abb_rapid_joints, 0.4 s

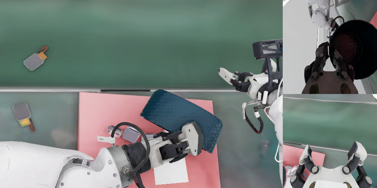R joints -89 -74 90 -126 -74 2 63, 456 -240 143, 81 12 -58, 14 -99 -1, 120. L joints 1 -43 42 -129 151 24 -35, 262 -46 247, 31 -95 2, 31 8 -95, 5. Camera 130 226 874, 32 -25 -92, -8 -97 23
T_ROB_R: MoveAbsJ [-89.5,-74.3,90.3,-126.2,-74.0,2.0,62.7], vmax, fine, tool0;
T_ROB_R: g_MoveTo 120.2;
T_ROB_L: MoveAbsJ [0.9,-43.1,41.6,-129.1,151.0,23.7,-34.9], vmax, fine, tool0;
T_ROB_L: g_MoveTo 5.5;

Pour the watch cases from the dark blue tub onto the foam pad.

T_ROB_L: MoveAbsJ [-2.1,-37.4,41.9,-130.0,137.7,29.5,-29.0], vmax, fine, tool0;
T_ROB_L: g_MoveTo 0.0;
